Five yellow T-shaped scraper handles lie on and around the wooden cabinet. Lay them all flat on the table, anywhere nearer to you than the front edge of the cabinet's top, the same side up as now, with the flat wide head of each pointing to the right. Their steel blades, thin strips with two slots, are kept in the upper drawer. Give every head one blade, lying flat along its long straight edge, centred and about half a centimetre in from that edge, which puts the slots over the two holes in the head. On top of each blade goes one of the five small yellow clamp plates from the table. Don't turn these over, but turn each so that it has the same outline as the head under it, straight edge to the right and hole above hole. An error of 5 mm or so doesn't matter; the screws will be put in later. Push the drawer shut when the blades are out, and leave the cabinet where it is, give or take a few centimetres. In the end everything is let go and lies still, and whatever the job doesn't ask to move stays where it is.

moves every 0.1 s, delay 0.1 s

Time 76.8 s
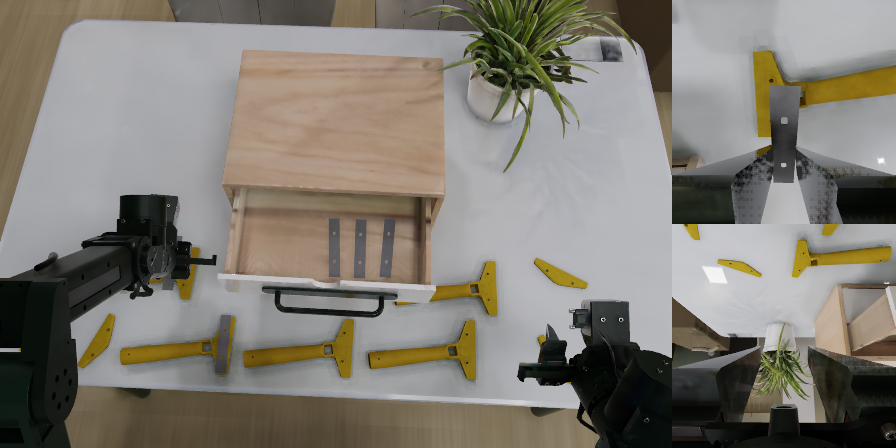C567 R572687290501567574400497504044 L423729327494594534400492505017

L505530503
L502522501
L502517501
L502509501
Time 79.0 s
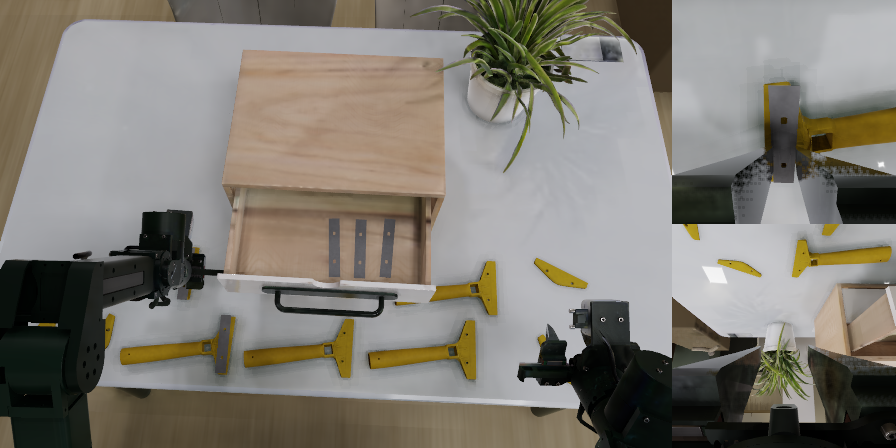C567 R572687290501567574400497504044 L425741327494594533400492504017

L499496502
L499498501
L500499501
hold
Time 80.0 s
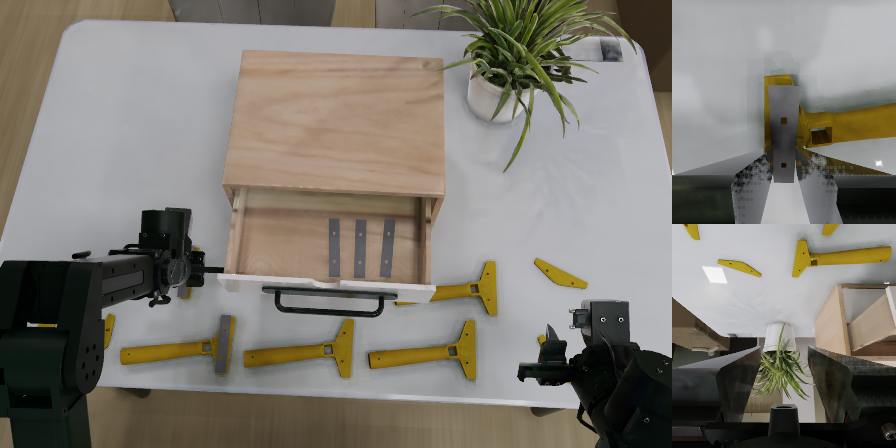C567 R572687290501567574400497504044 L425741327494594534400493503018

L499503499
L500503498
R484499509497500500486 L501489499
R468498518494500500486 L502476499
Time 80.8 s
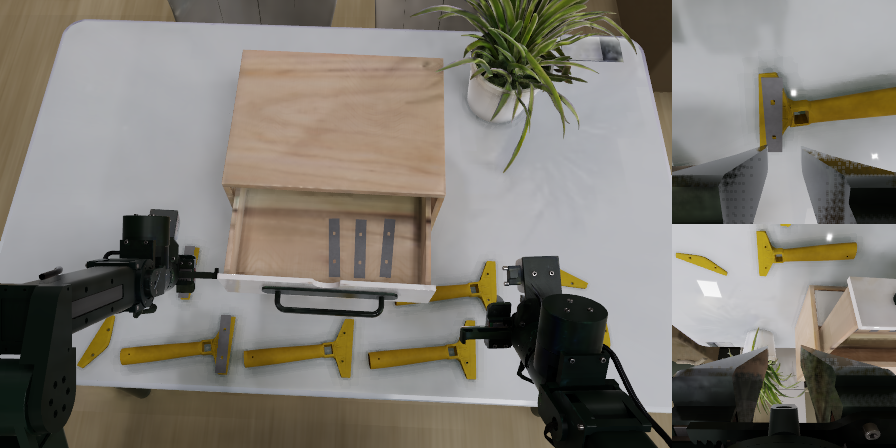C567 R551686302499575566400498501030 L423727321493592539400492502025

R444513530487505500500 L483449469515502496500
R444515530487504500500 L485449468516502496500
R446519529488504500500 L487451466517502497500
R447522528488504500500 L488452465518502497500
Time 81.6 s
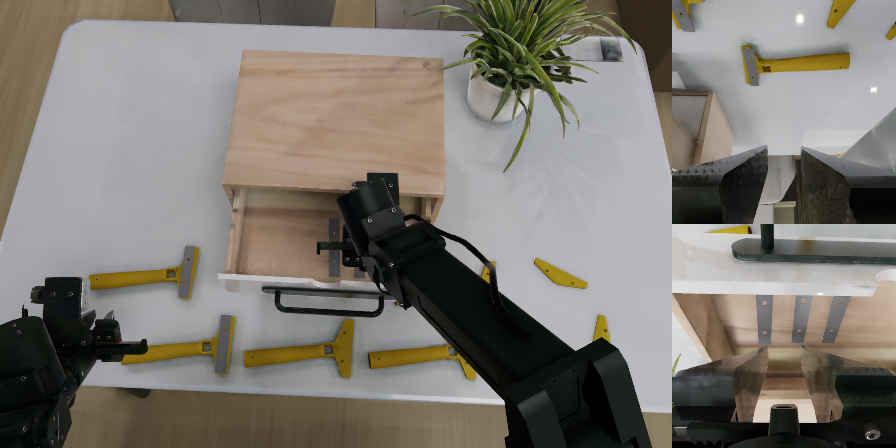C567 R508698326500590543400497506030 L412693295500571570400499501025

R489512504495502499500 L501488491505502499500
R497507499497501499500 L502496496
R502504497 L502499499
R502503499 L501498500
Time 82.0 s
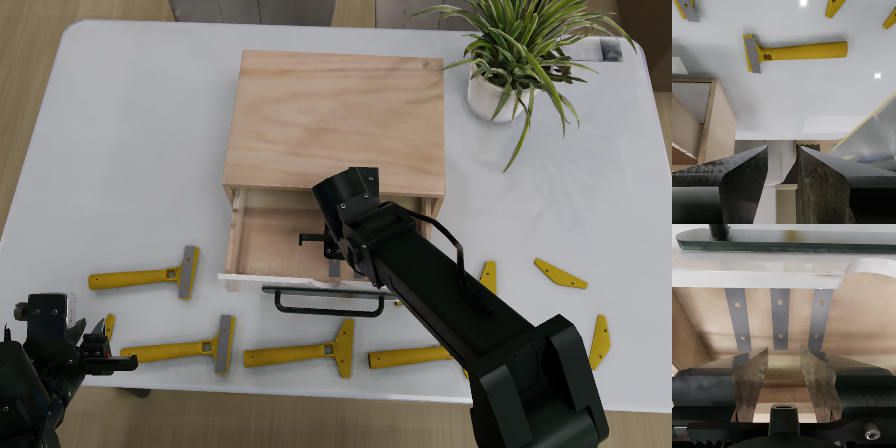C567 R503701329501592539400498507030 L411690292501567574400500502025

R502504499 L501498500
R502504498 L501498500
R502503499
R501502499
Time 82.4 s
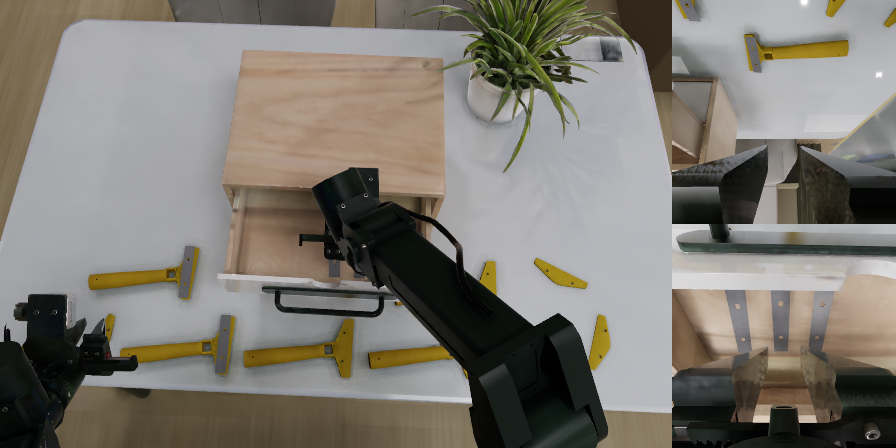C567 R504701329501592538400499507030 L411689292501567575400500502025

hold
hold
hold
R501509500
R500519500
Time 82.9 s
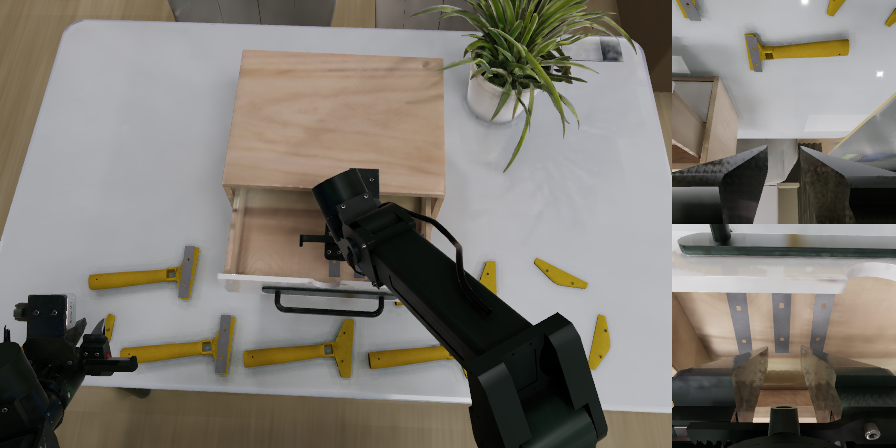C567 R504702328502593538400499507030 L412689292502566575400500503025

R500520501
R500515502
R500508503
R500507502
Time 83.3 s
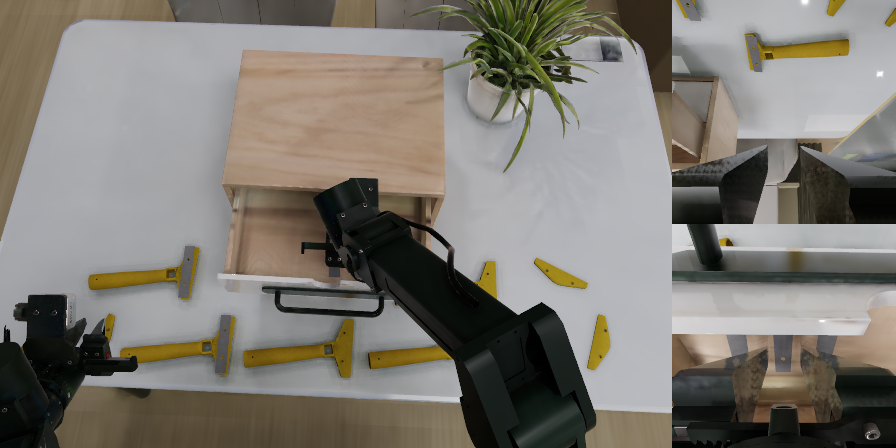C567 R504709328502593537400499508030 L412689292502566575400500503025

R499506501
R499505501
R500504500500500500480
R500504499499499500480
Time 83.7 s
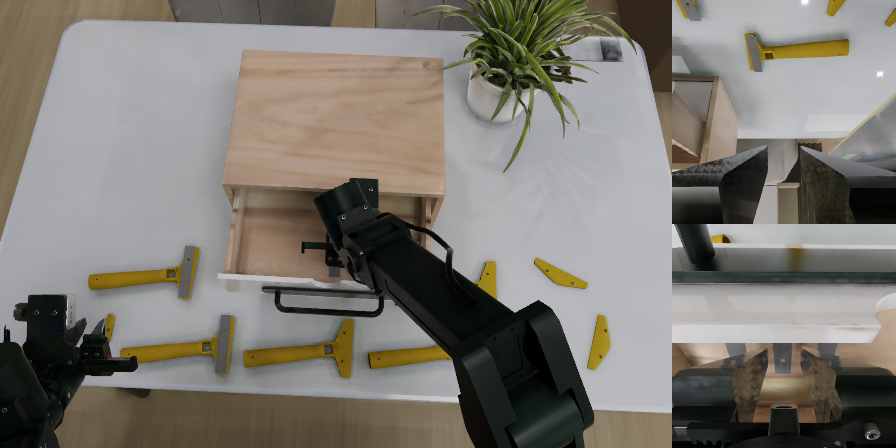C567 R504710329502592539400499508025 L412689292502566575400500503025

R498504498499499500489
R498504498499499501493
R498504497499499501493
R498504498499499501493
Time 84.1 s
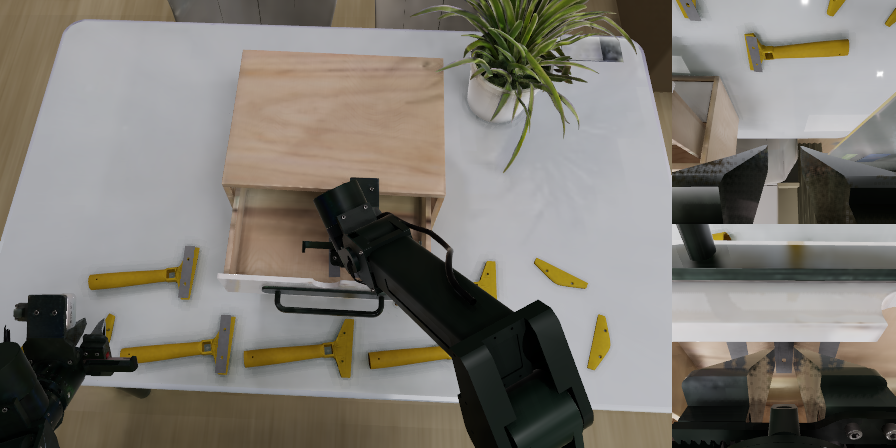C567 R504710329503592539400499509017 L412689292502566575400500503025

R499498498
R499492498
R499487498
R499483498
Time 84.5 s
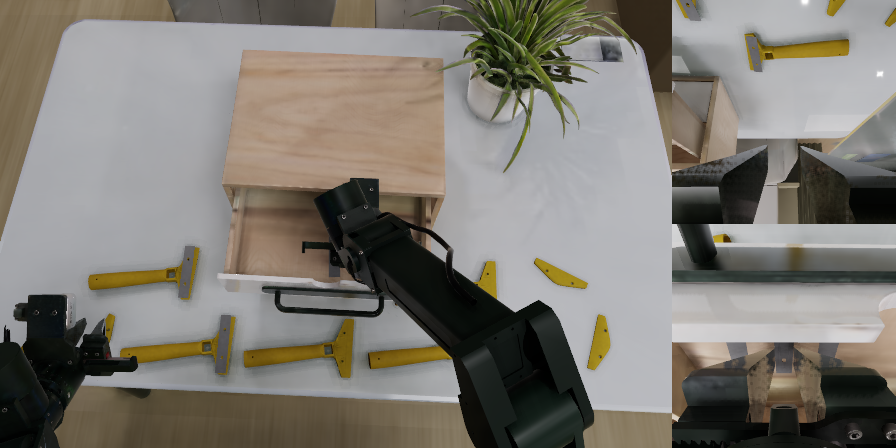C567 R504709328502593538400499508017 L412689292502566575400500503025

R499485501
R499490502
R499494502
R499494502
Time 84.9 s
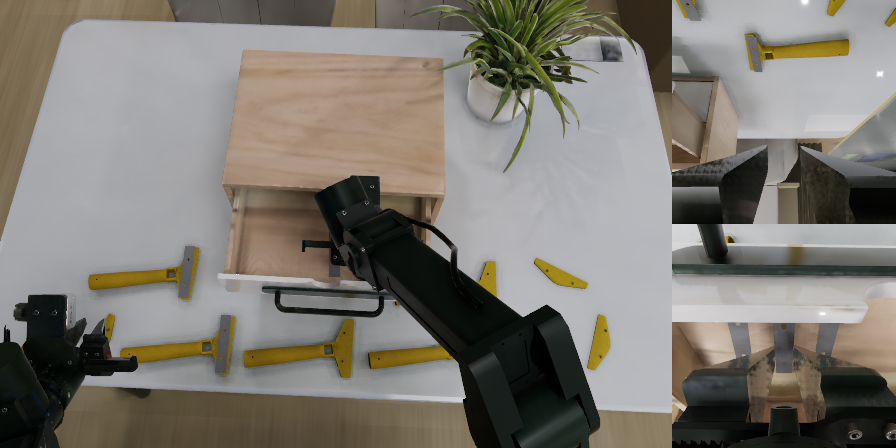C567 R504707328502593537400499508017 L412689292502566575400500503025

R498494502
R498494502
R499495502
R500497501
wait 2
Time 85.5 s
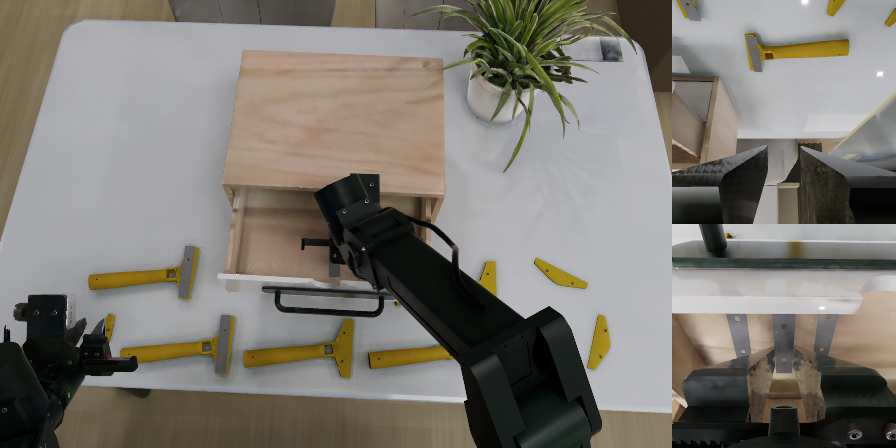C567 R504705328502593538400499508017 L412689292502566575400500503025

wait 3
R500487500
R500474500
R500459501
R501453500
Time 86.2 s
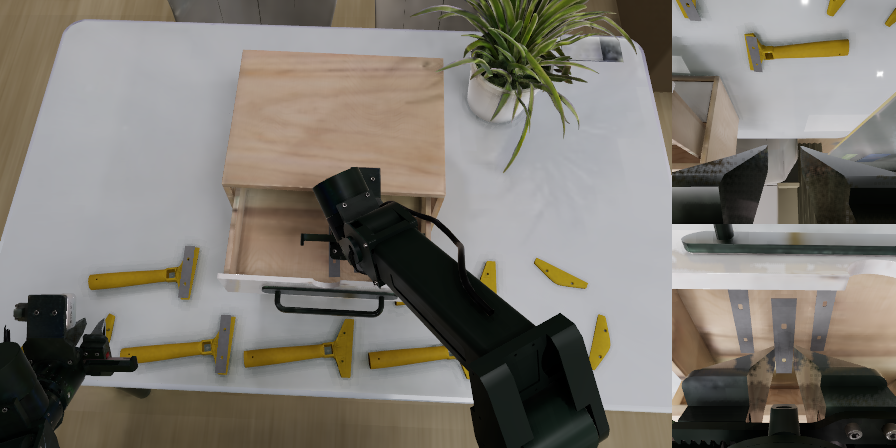C567 R504699329502592538400498508017 L412689292502566575400500503025

R506453491
R511454485
R527471469
R541487457
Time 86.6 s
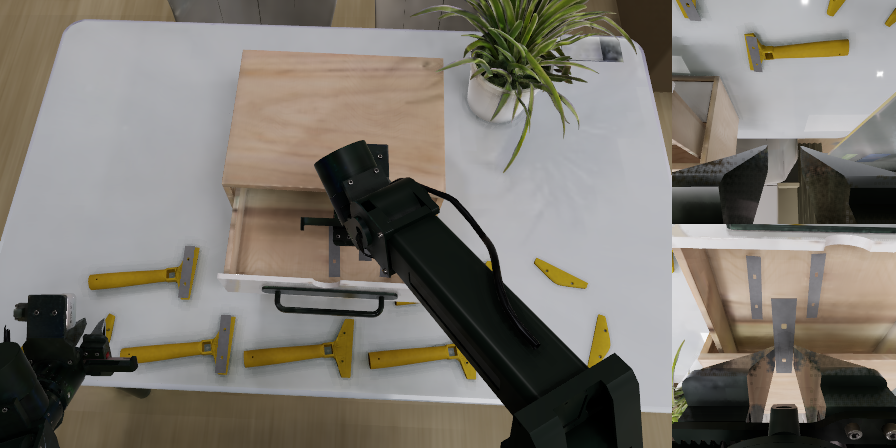C567 R507681325501592539400498507017 L412689292502566575400500503025

R549507456498500501490
R548517463
R546528469500499504490
R545533473501499504490
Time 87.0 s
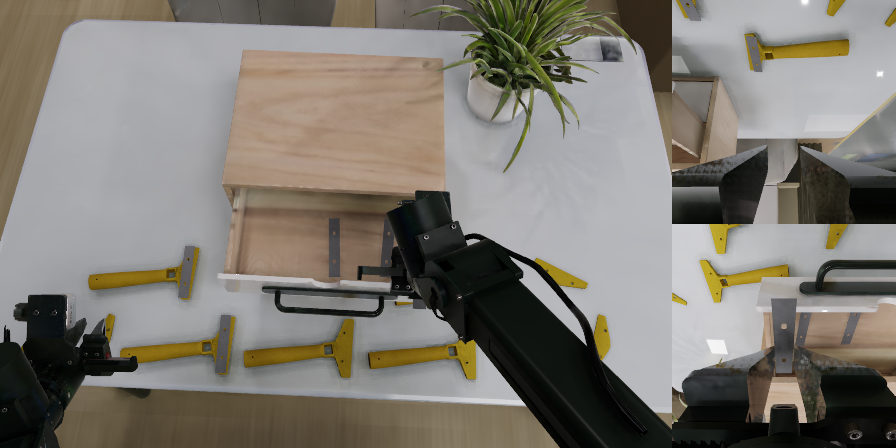C567 R526684308501593536400498509017 L412689292502566575400500503025

R542539478501499505490
R540542481501499504490
R534547487502499504490
R529550491502498504490
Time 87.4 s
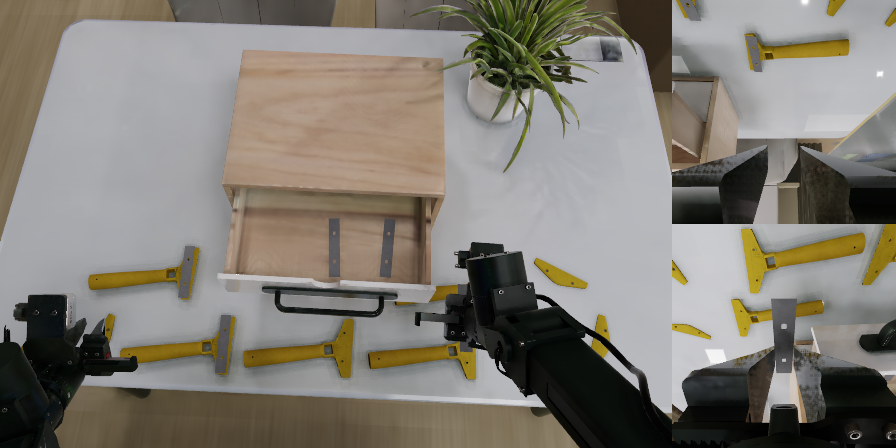C567 R543700297498594533401494510017 L412689292502566575400500503025

R517546497503498503490
R509538501503498502490
R503532504503498502490
R503531503
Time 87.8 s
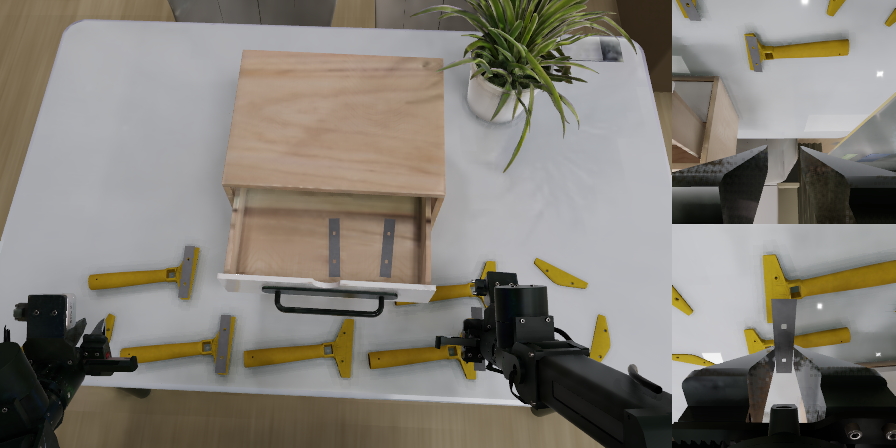C567 R550718294495594534401492509017 L412689292502566575400500503025

R501531502
R501531502
R500529502
R500527502
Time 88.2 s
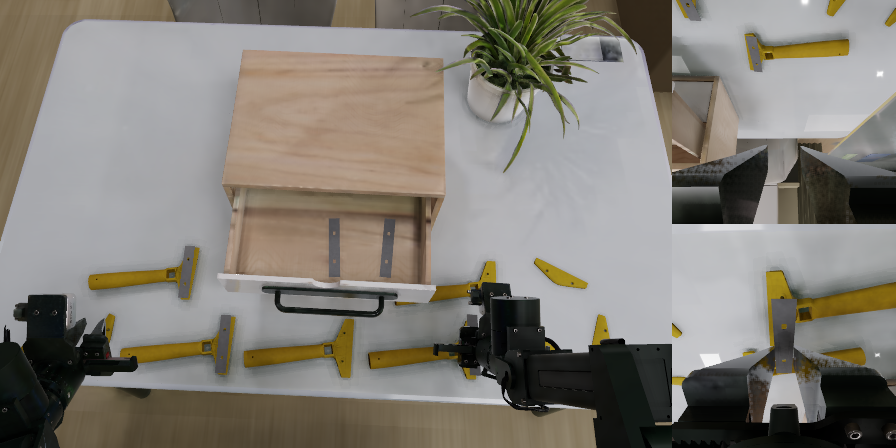C567 R551730294495594534401491509017 L412689292502566575400500503025

R499520502
R499514503
R499507503
R500503501
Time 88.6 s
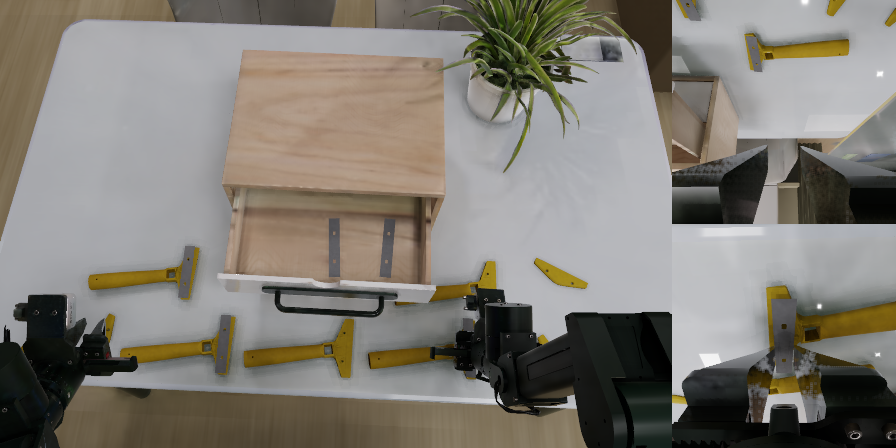C567 R551737294495594535401491508017 L412689292502566575400500503025

hold
hold
hold
hold
hold
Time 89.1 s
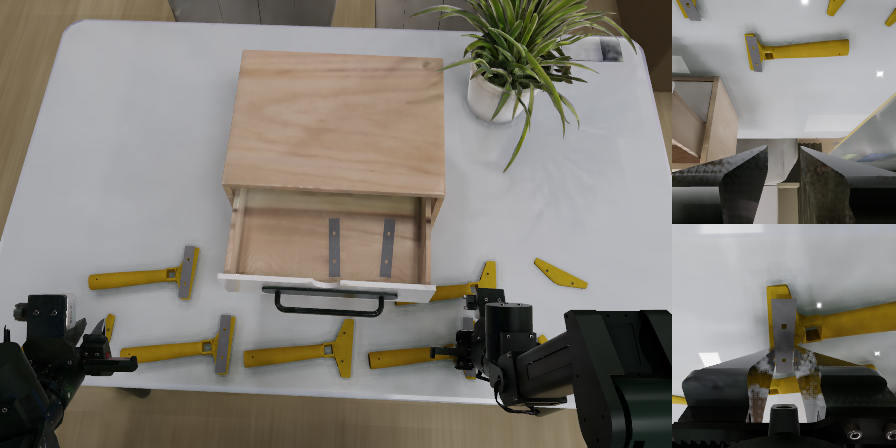C567 R551738295494593535401491508017 L412689292502566575400500503025

hold
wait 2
R500502499500501500490
R501504498
R501503498
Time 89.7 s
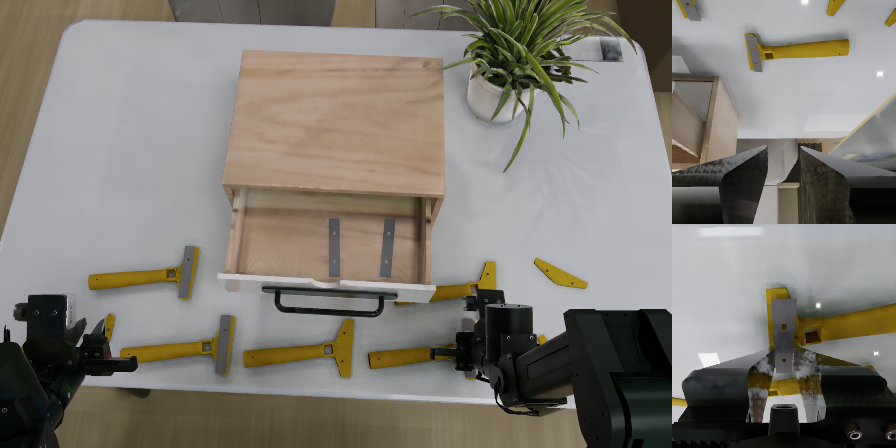C567 R551738294494593535401490508017 L412689292502566575400500503025

R501502500
R500501501500501500514
R500501500500501500508
R500500500
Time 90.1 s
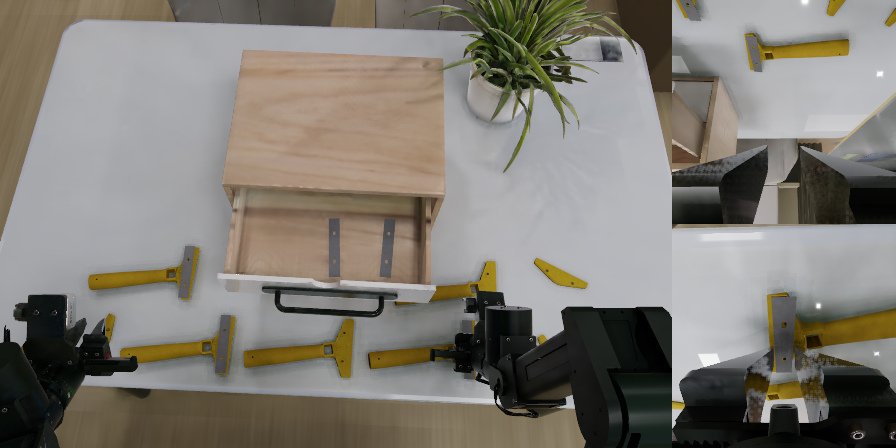C567 R551739294494593535401490508023 L412689292502566575400500503025

hold
R501485500
R501471500
R500459501
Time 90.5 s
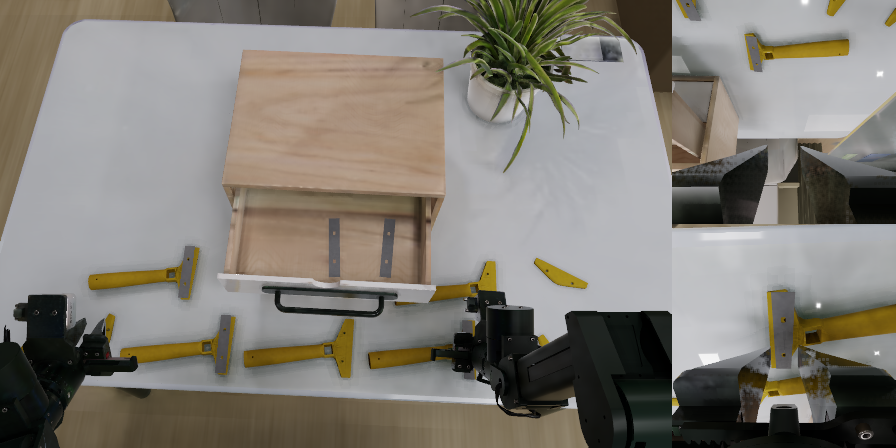C567 R551736294494593536401490509025 L412689292502566575400500503025

R500457498
R497453499
R495450501497501499500
R487446508496501499505
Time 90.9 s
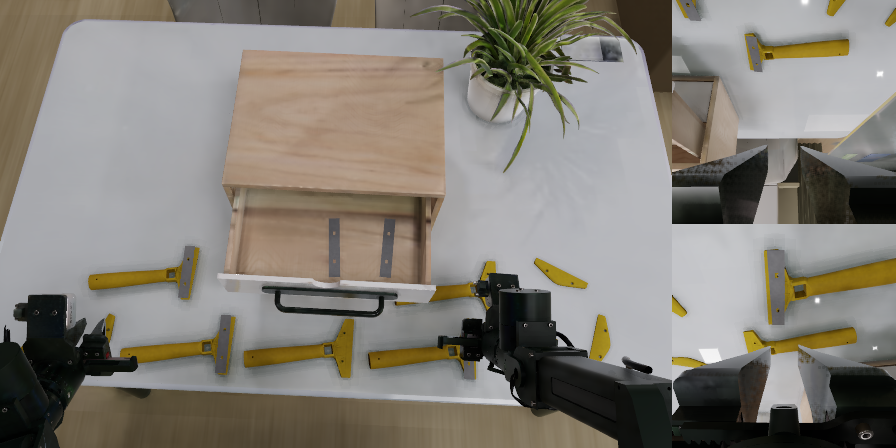C567 R551718296493593537401490509025 L412689292502566575400500503025

R482445513495502498505
R475447519495502497500
R473450522494503497500
R468459527494503497500
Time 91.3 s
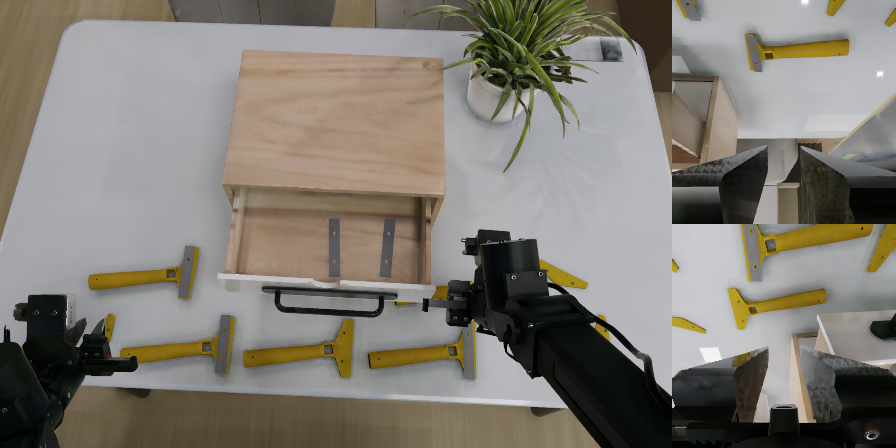C567 R542696305495594535401491509029 L412689292502566575400500503025

R464468531493504496500
R461493533493504495500
R460511535493504495500
R468528528494504496500
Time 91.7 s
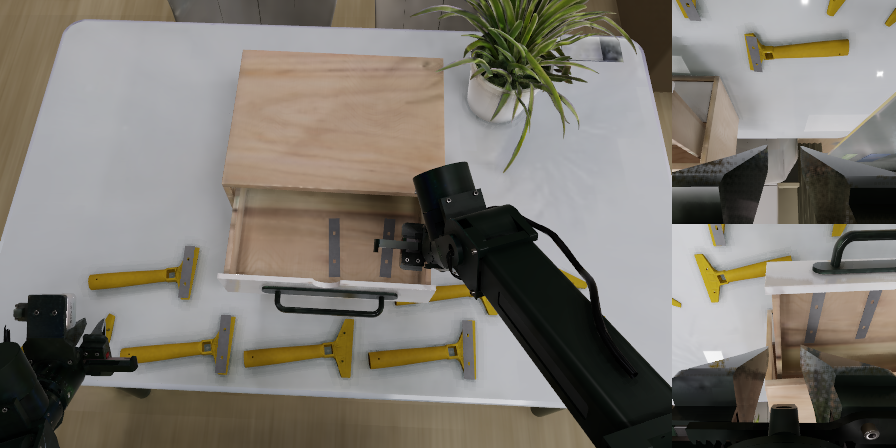C567 R526687320498596529401495511029 L412689292502566575400500503025

R475532522496503497500
R485529516498503497500
R489525513499502497500
R495513509
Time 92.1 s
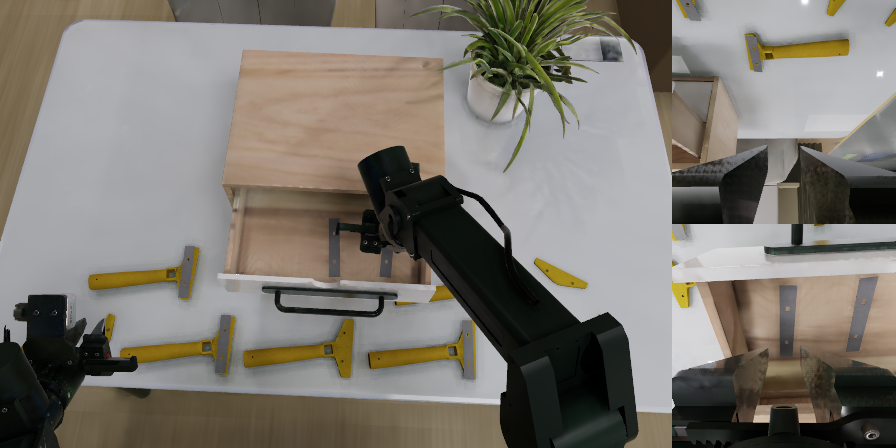C567 R516700327502597524401498514029 L412689292502566575400500503025

R499504505
R502498502
R502498502
R502498502
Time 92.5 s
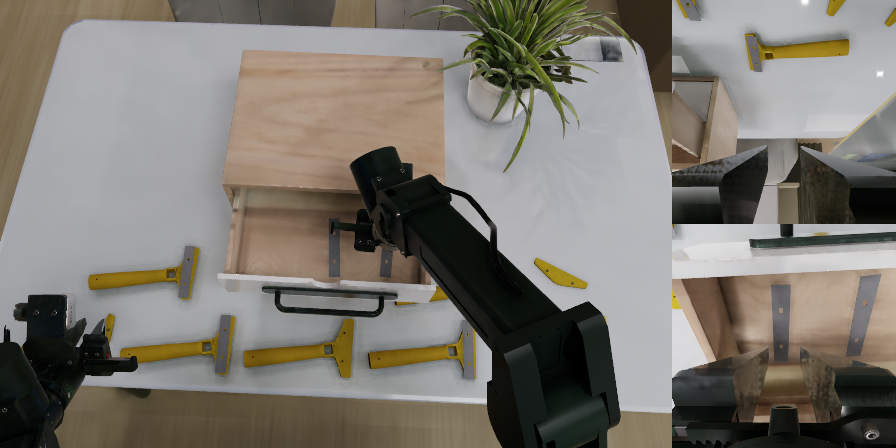C567 R515702328502597524401499514029 L412689292502566575400500503025

R502498502
R501500500
hold
hold
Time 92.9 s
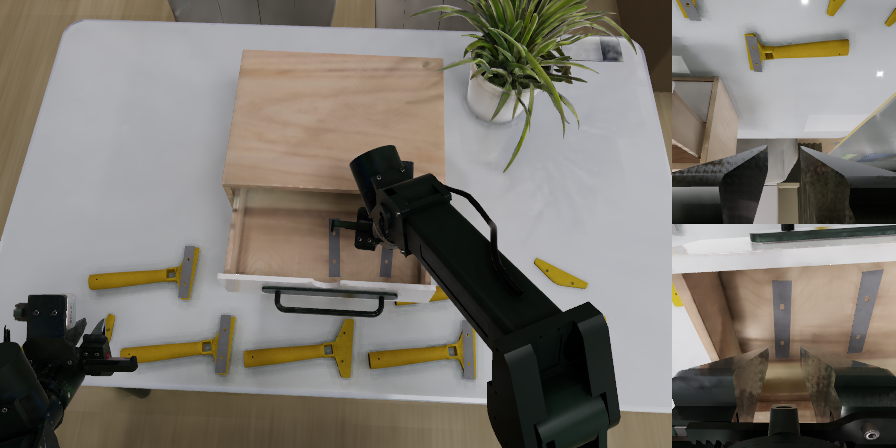C567 R515702329503597525401500515029 L412689292502566575400500503025

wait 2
R501510500
R500519500
R500520500
R500515502
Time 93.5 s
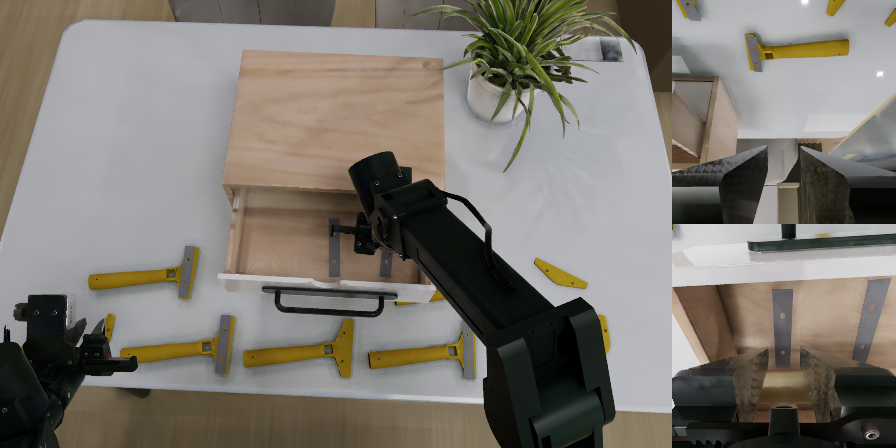C567 R515706328504597523401500515029 L412689292502566575400500503025

R500510503
R501509503
R501507502
R501504502
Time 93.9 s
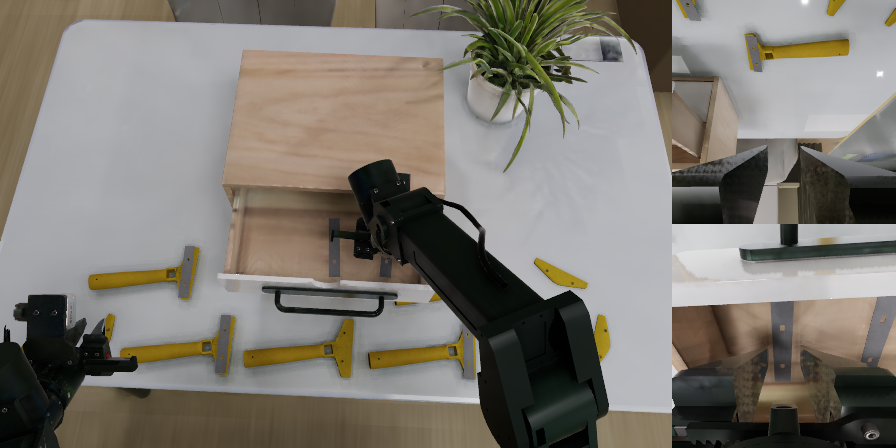C567 R515710328504597524401500515029 L412689292502566575400500503025

R501504501500500500481
R501504500500500501481
R499504499500499501489
R499504499499499501493
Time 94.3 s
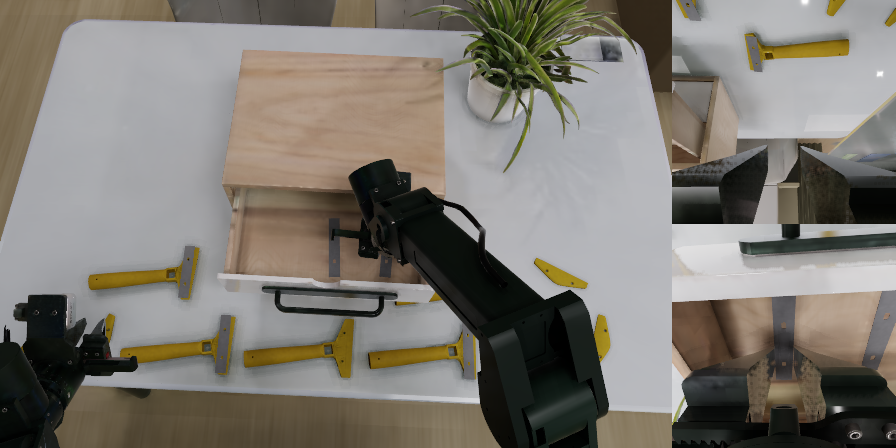C567 R515710329504597525401501515017 L412689292502566575400500503025

R499504499499499501493
R499504499499500501493
R499497499
R499491499
R499487498
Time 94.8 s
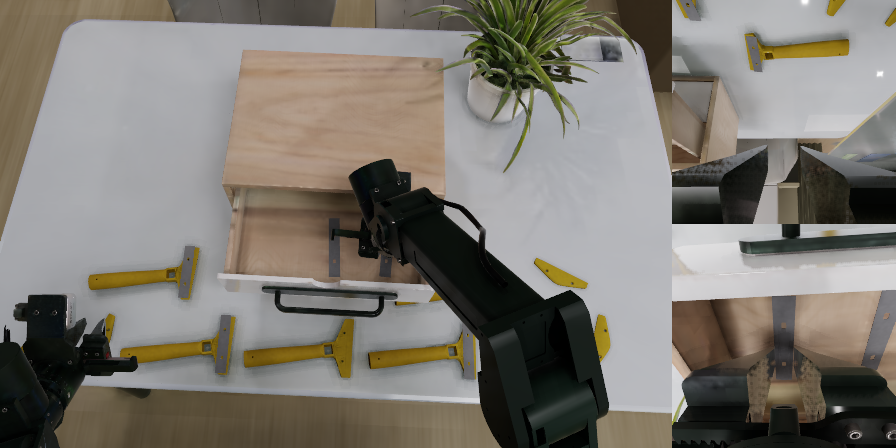C567 R515710329504597525401500515017 L412689292502566575400500503025

R500483500
R499485501
R499490501
R499495501
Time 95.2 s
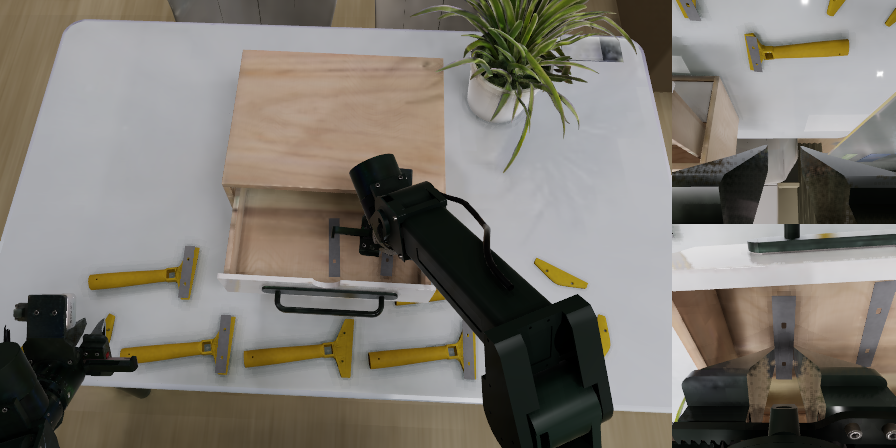C567 R515707328504597524401501515017 L412689292502566575400500503025

R499495501
R499495501
R498495501
R499496501
R499497501
hold
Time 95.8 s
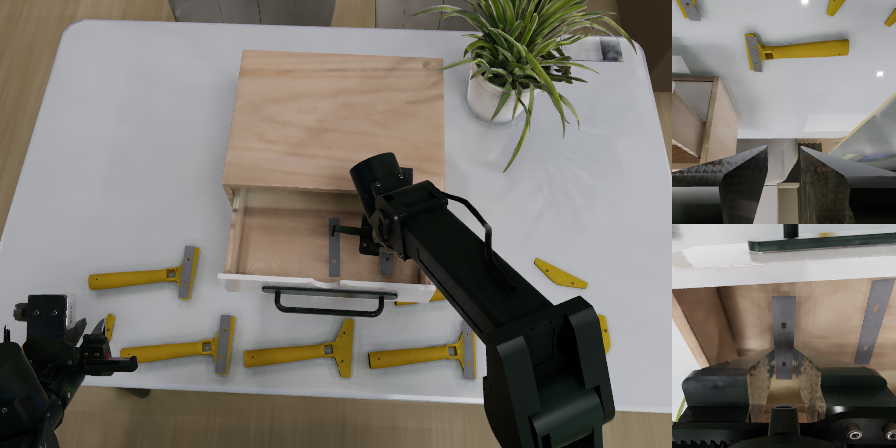C567 R515706329504597524401500515017 L412689292502566575400500503025

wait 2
R500487500
R500474500
R500459500
R501454498
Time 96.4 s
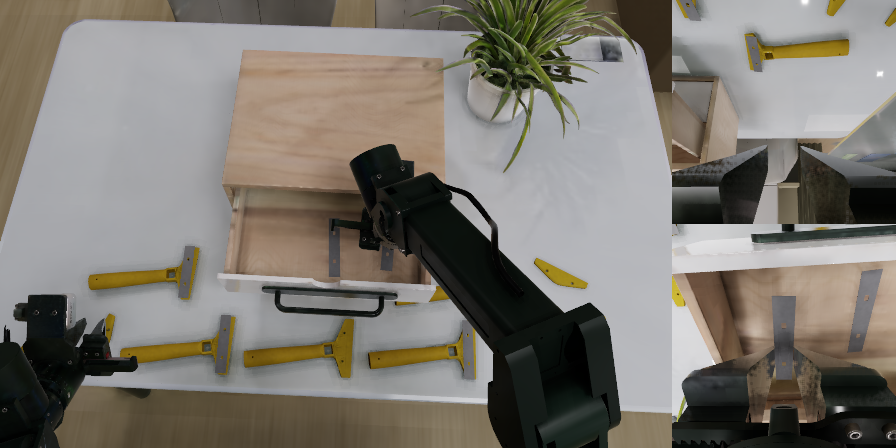C567 R515699329503597525401499515017 L412689292502566575400500503025

R524474491498499500490
R547495485498498501490
R563517486498498501490
R563524490500497502490
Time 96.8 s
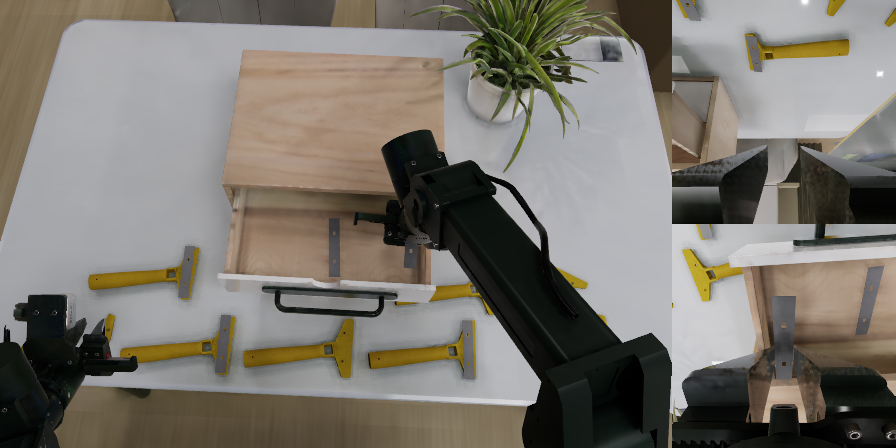C567 R526690325502597523401498515017 L412689292502566575400500503025

R555533493501495503490
R551538495501495503490
R545545499501495503490
R540551501501495503490
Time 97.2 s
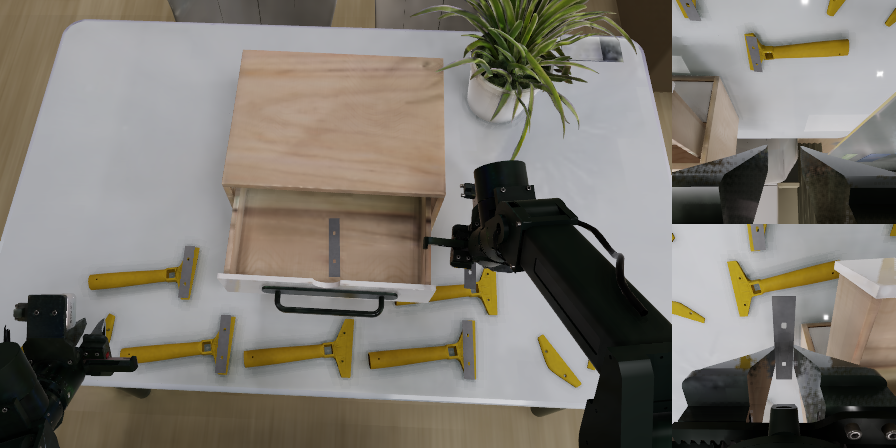C567 R548703322498598522401495513017 L412689292502566575400500503025

R532554501500495502490
R526552503501496502490
R516546504501497502490
R511543503501497502490
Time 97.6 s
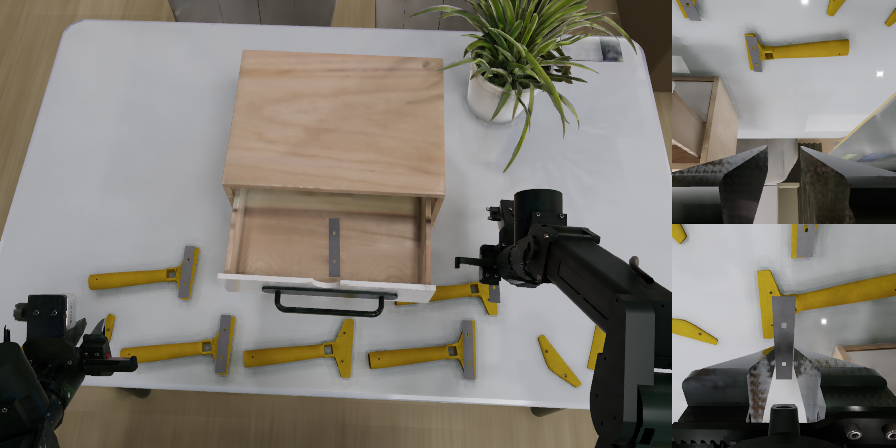C567 R561723321495598521401493511017 L412689292502566575400500503025

R505535503
R502530503
R500521503
R500516501
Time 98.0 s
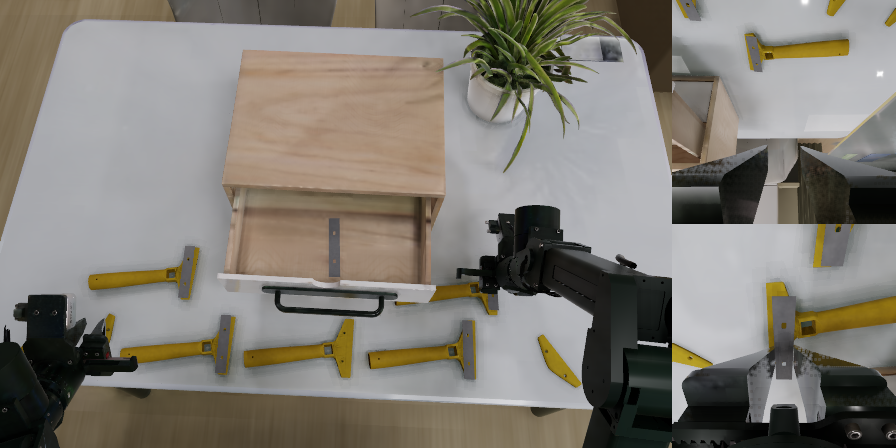C567 R563735322494598521401492509017 L412689292502566575400500503025

R500509501
R500505500
R500502500
R500502500
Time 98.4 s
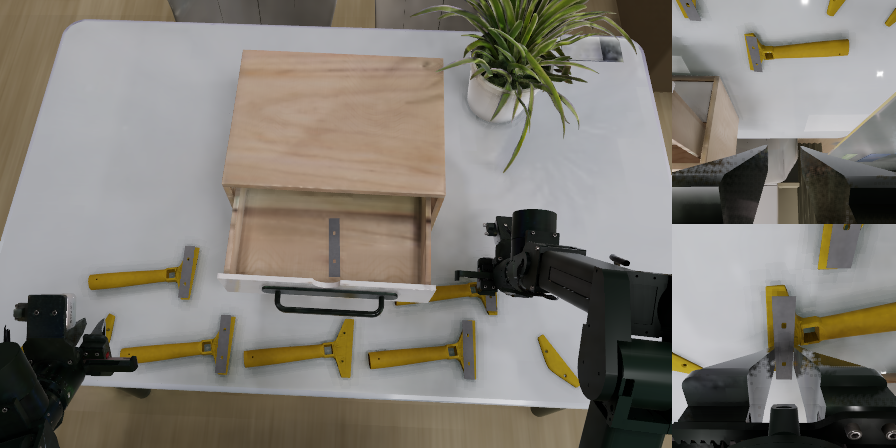C567 R563738322494597521401492509017 L412689292502566575400500503025

R500502499
R500502499
R500503498
R500502499
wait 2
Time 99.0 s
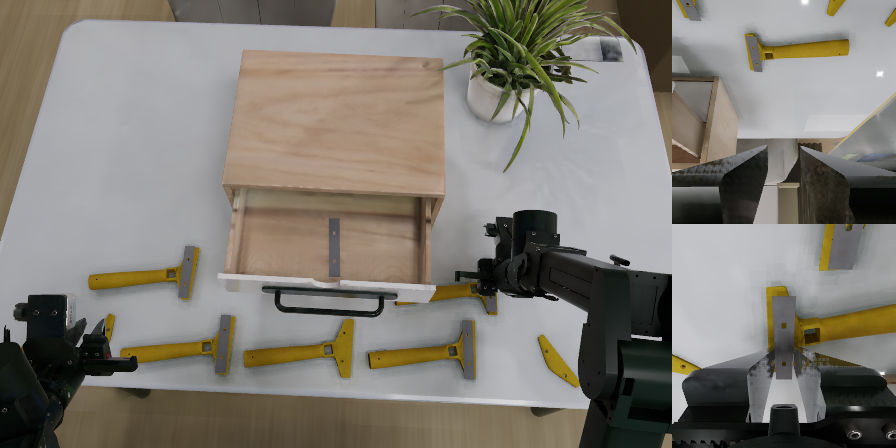C567 R563738322493597521401491508017 L412689292502566575400500503025

hold
R500502498
R500504496
R500504496
R500502499
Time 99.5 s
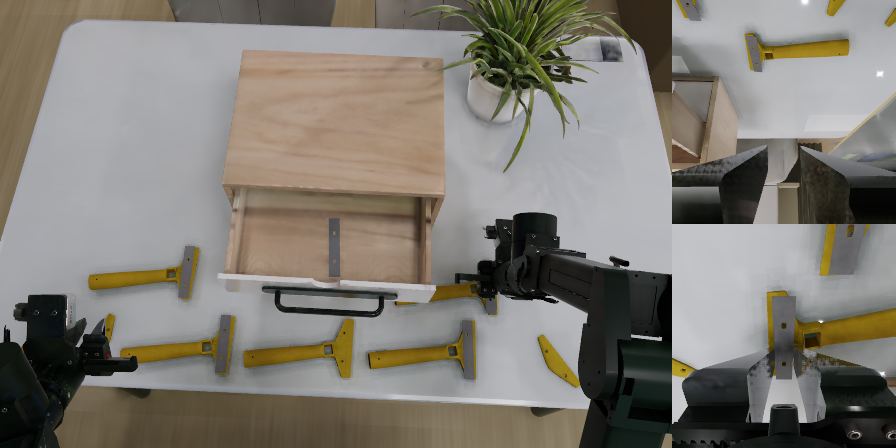C567 R563739321493597521401491508017 L412689292502566575400500503025

R501501500500500500514
R500500500500500500508
hold
hold
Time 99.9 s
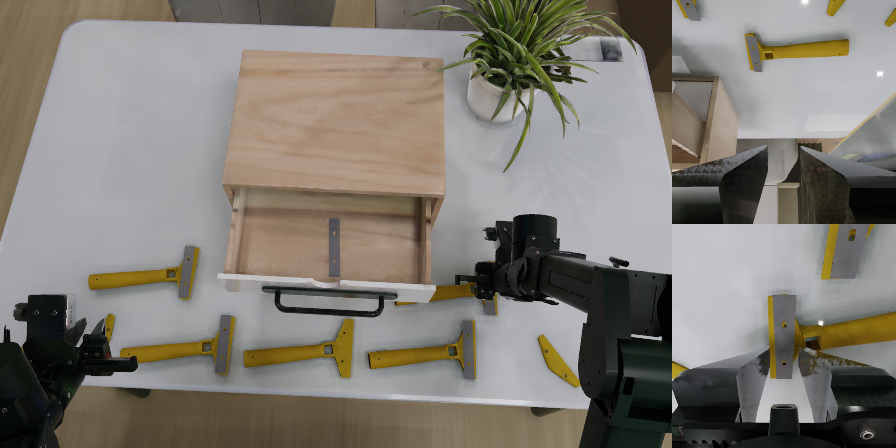C567 R563740321493598521401491508025 L412689292502566575400500503025

R500486501
R501472500
R500458500
R498454499
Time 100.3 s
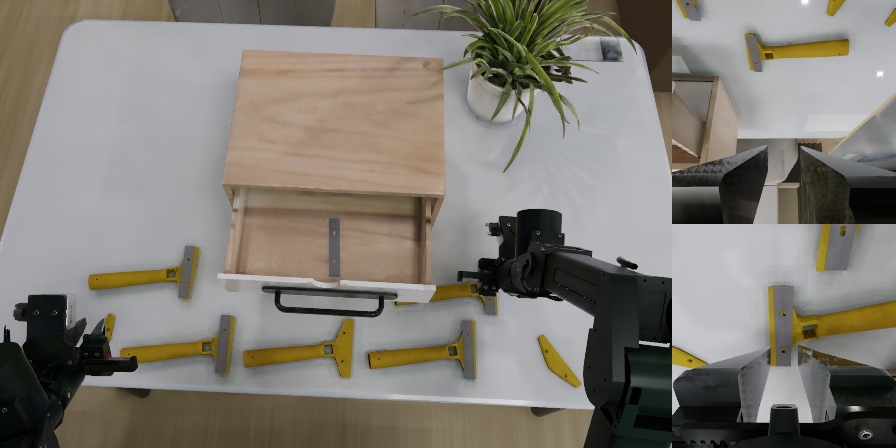C567 R563733321493597522401491508025 L412689292502566575400500503025

R493452497
R489450497
R477448498501500499505
R467448499502500498505
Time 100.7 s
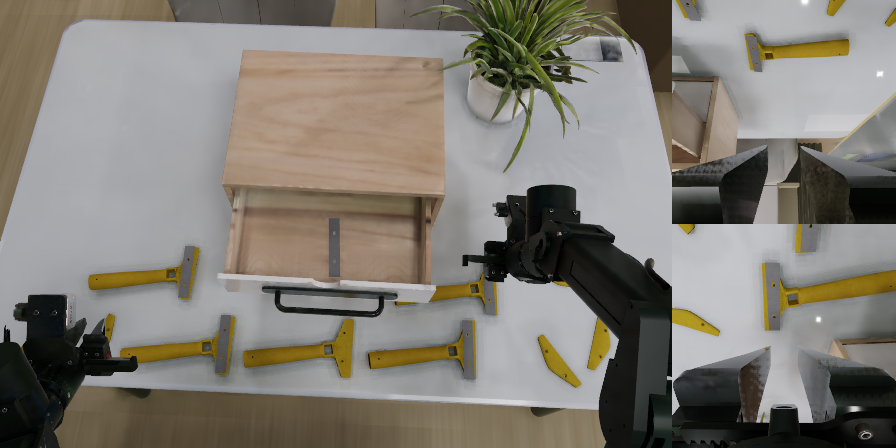C567 R560714322493597523401491507025 L412689292502566575400500503025

R455452500502500498500
R451457501502501498500
R447465502503502497500
R445471503503502497500
